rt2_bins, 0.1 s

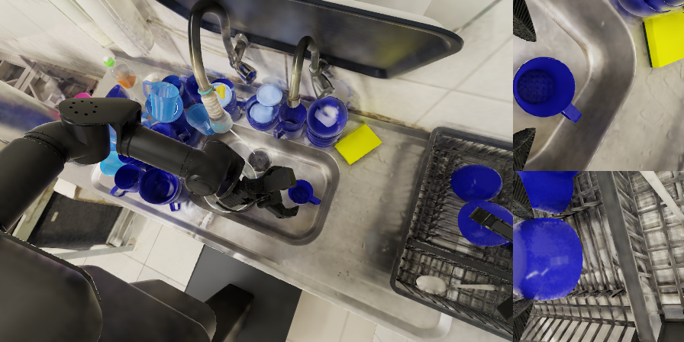R 404 -565 232, 43 8 -90, 18 97 17, 88. L 342 -126 93, 34 -48 -81, -81 -58 0, 95. Camera 217 -174 866, 18 24 -95, 37 -92 -16

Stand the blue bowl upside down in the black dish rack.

0 128 128 128 128 128 128 56 128 129 128 128 128 128 0
